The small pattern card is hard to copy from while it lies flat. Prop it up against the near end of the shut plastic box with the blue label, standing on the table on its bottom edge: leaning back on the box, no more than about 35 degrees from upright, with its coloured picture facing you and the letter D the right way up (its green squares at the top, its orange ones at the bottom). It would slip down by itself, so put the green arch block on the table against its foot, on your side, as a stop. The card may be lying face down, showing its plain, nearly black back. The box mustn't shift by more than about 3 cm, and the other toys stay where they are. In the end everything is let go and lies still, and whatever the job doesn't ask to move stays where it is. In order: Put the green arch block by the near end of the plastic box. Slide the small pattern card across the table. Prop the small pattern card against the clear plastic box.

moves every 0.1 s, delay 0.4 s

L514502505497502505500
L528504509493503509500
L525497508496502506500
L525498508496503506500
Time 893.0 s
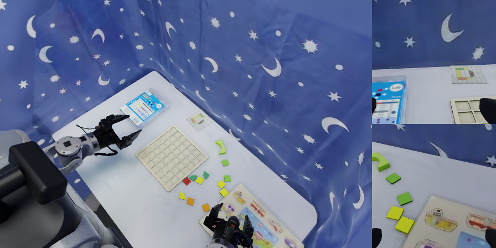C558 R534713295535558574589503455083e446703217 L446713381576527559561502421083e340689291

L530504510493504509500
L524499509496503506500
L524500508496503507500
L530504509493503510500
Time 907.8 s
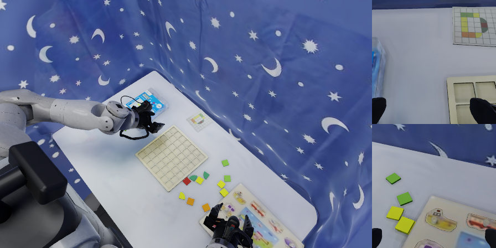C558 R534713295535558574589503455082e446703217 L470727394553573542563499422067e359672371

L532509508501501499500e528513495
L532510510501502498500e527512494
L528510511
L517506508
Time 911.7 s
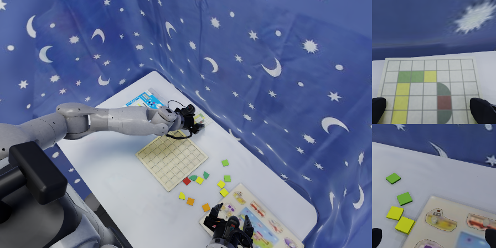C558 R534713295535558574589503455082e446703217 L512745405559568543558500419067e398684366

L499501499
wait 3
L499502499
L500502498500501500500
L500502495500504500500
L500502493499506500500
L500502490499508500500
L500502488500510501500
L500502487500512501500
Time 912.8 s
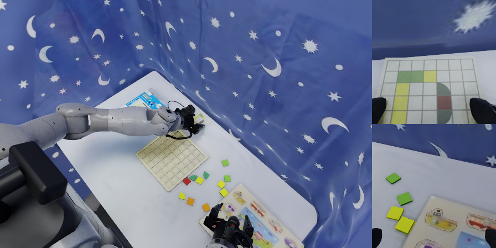C558 R534713295535558574589503455082e446703217 L512746404560568542557500418067e398684367

L500502487500513501500
L501501488500512501500
L503501487499512500500
L503501487499513500500
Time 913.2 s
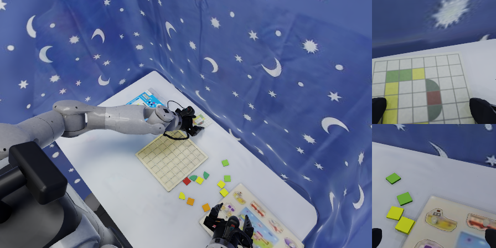C558 R534713295535558574589503455082e446703217 L512746401565568534547500412067e395682369

L502501490500513500500
L503501491500511500500
L503501493500510501500
L503501495500507501500
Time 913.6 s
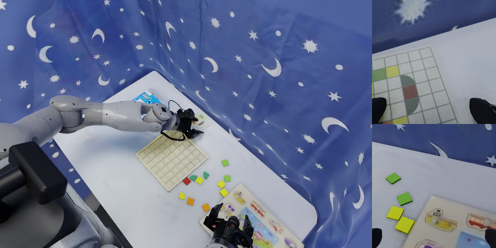C558 R534713295535558574589503455082e446703217 L513746396570568522529500404067e394679371

L503501496500506500500
L504501494500509500500
L504501494500508500500
L503501495500505500500
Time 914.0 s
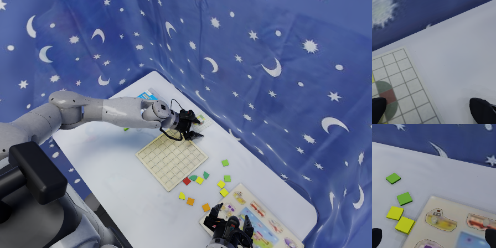C558 R534713295535558574589503455082e446703217 L514746392572568510514500401067e394676373

L502501496500503500500
L501501497
L501501498
L501501498
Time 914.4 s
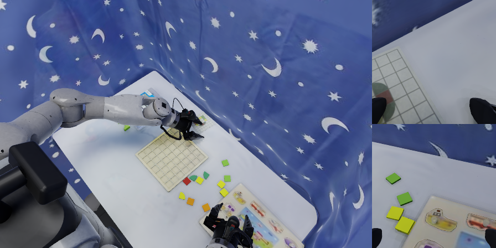C558 R534713295535558574589503455082e446703217 L515746391573568503504500400067e395675374

L501501498
L501501498
L501501498
L500501498
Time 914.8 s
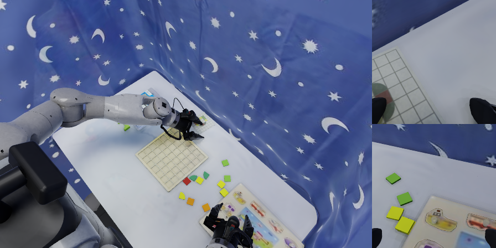C558 R534713295535558574589503455082e446703217 L515746390573568502502501400067e396674374

L500501498
L500501498
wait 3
L500498498
L500495498
L500496505499492500500
L500497514500484500500
L500497514500482499500
L500497513500482499500
L500497514500482499500
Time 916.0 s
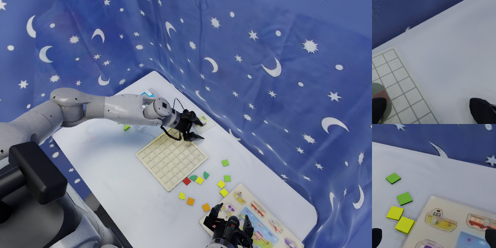C558 R534713295535558574589503455082e446703217 L515746390573568503504500400067e396675374

L501496514500482499500
L500496515500481500500
L500496515500481499500
L501500510500490499500e507510489
